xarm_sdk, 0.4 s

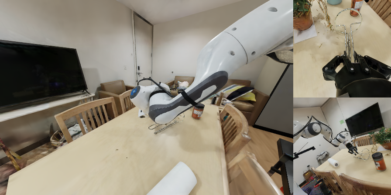R 676 131 62, 0 -64 -77, -100 3 -3, 34. Camera 370 512 438, 74 -56 -37, -60 -80 -1
arm.set_servo_cartesian([675.5, 130.9, 61.9, -177.6, -39.5, -93.5])
arm.set_gripper_position(327)

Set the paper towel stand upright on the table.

arm.set_servo_cartesian([673.9, 124.4, 116.9, -176.9, -29.7, -99.4])
arm.set_gripper_position(3)
